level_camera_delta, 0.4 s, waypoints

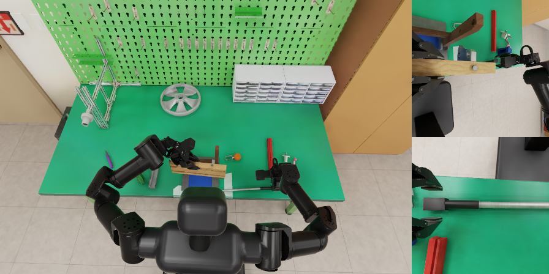R 392 1389 550, 1 100 -4, -5 4 100, 48. L -48 1136 560, 70 71 -10, -12 -2 -99, 28. Camera 1428, 0 84 54, 100 0 0

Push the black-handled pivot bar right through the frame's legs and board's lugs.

R500525499500500499465 L500500500500500500487
